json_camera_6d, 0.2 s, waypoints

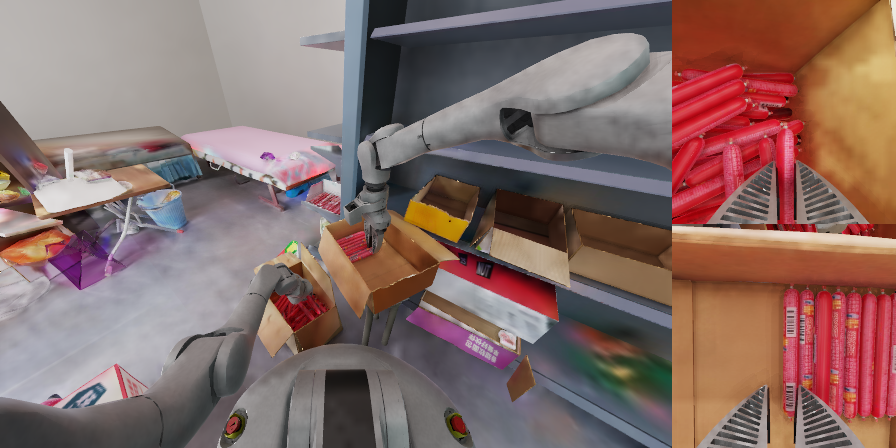R 131 83 730, 9 78 63, -41 -54 73, 25. L -129 329 946, 14 47 87, 77 -61 21, 15. Base. Camera 987, 0 -81 -58
{"right": {"position": [0.131, 0.083, 0.730], "rotation": [-0.908, 0.320, -0.271, -0.410, -0.544, 0.732], "gripper": 0.025}, "left": {"position": [-0.129, 0.329, 0.946], "rotation": [-0.625, -0.640, 0.447, 0.768, -0.605, 0.209], "gripper": 0.015}, "base": [0.000, 0.000, 0.000]}

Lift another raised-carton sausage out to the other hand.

{"right": {"position": [0.132, 0.085, 0.734], "rotation": [-0.908, 0.320, -0.270, -0.409, -0.544, 0.732], "gripper": 0.024}, "left": {"position": [-0.129, 0.329, 0.946], "rotation": [-0.625, -0.639, 0.447, 0.768, -0.605, 0.209], "gripper": 0.008}, "base": [0.000, 0.000, 0.000]}
